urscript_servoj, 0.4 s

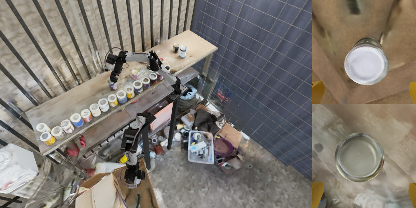R joints 37 133 129 -63 1 0, 436 115 719, 32 24 -91, 59 -81 0, 94. L joints 123 146 63 1 -1 -7, -206 512 377, -10 11 -99, 76 65 -1, 93. Camera -551 646 1816, 40 -42 -81, -72 -69 0
servoj([0.6445, 2.3149, 2.2509, -1.0955, 0.0118, 0.0075]) # right
rq_move(1) # right
servoj([2.1522, 2.5425, 1.1034, 0.0144, -0.0182, -0.1202]) # left
rq_move(2) # left

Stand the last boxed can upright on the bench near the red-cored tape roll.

servoj([0.6762, 2.4226, 2.2974, -1.0439, 0.0582, 0.1099]) # right
rq_move(0) # right
servoj([2.1676, 2.7316, 1.2059, 0.1009, -0.0088, -0.1037]) # left
rq_move(0) # left
